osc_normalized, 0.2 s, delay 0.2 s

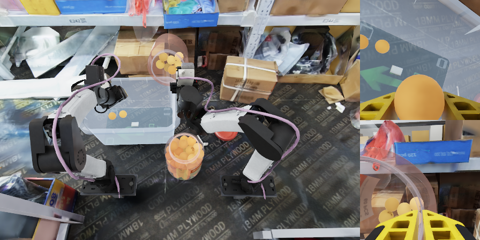R 362 -18 424, 100 3 9, 3 -100 -1, 4. L 339 259 273, 53 -17 -83, 35 -84 40, 38. Camera -197 -12 1011, 50 1 -86, 1 -100 0

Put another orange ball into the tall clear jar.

[0.000, 0.000, 0.000, 0.000, 0.000, 0.000, 1.00, -0.066, -0.168, 0.222, -0.172, -0.056, 0.086, 0.27]
